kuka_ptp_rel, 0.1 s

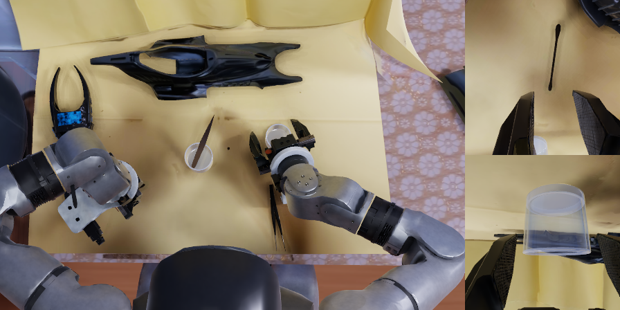R joints -38 -50 59 -21 -99 -21 48, 289 -75 31, 68 23 -70, -32 95 0, 64. L joints -76 70 -74 -23 66 -78 -31, 182 163 56, -1 0 -100, 79 61 0, 29. Camera 101 -8 970, 15 0 -99, 1 -100 0

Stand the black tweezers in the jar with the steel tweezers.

R: PTP_REL {A1 0.06, A2 -0.18, A3 -0.16, A4 -0.45, A5 0.30, A6 -0.14, A7 0.28}
R: GRIP(64.3)
L: GRIP(29.6)
